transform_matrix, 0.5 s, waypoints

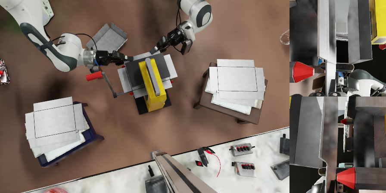R 488 -25 195, 27 96 3, 3 2 -100, 3. L 476 89 195, 36 -93 0, -1 0 100, 3. Camera 872 -43 1078, -20 5 -98, 23 97 0
right matrix: 0.962 0.028 0.271 0.488 -0.272 0.018 0.962 -0.025 0.022 -0.999 0.025 0.195; gripper: 0.003
left matrix: 0.931 -0.014 0.364 0.476 0.364 -0.005 -0.931 0.089 0.015 1.000 0.001 0.195; gripper: 0.003

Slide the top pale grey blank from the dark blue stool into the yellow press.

right matrix: 0.962 0.031 0.273 0.488 -0.273 0.019 0.962 -0.023 0.024 -0.999 0.027 0.173; gripper: 0.000
left matrix: 0.931 -0.017 0.365 0.477 0.365 -0.002 -0.931 0.090 0.017 1.000 0.004 0.173; gripper: 0.000
